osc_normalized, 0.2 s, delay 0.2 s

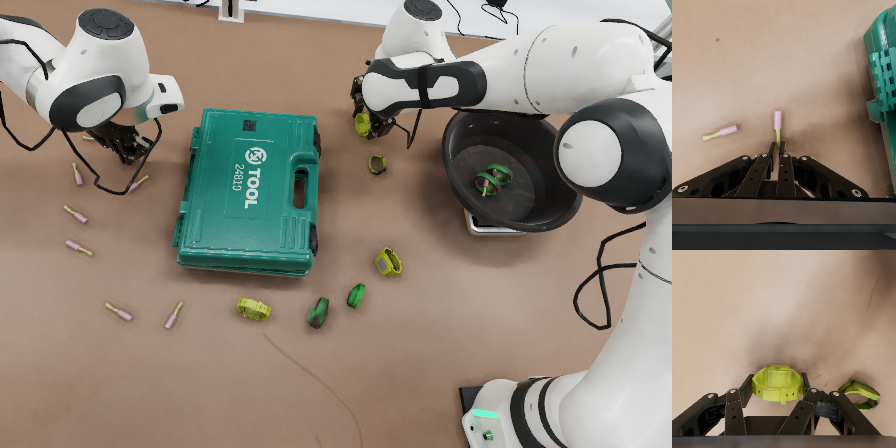R 652 -276 16, 0 0 -100, -90 -44 0, 66. L 522 235 19, -1 0 -100, -37 -93 1, 9. Camera -1 -2 851, 42 -20 -89, -6 -98 20

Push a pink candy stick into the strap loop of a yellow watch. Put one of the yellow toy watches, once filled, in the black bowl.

[0.005, 0.001, 0.001, 0.000, 0.000, 0.000, 0.53, -0.004, 0.000, 0.006, 0.005, -0.001, 0.000, 1.00]
